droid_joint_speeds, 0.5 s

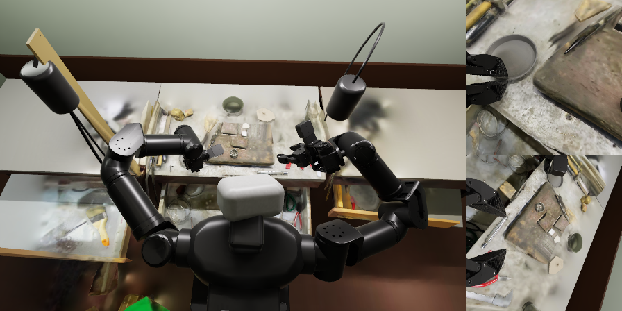R joints -55 -62 27 -126 -142 72 -61, 415 -156 240, 53 38 -76, 59 -81 1, 58. L joints 65 140 50 -111 108 60 34, 454 254 18, 35 20 -91, -79 -46 -41, 4. Camera -132 16 1151, 50 3 -87, 5 -100 -1

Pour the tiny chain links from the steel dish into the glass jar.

[0.00, 0.00, 0.00, 0.00, 0.00, 0.00, 0.00, 0.36, 0.00, 0.00, 0.00, 0.00, 0.00, -0.01, 0.00, 0.81]
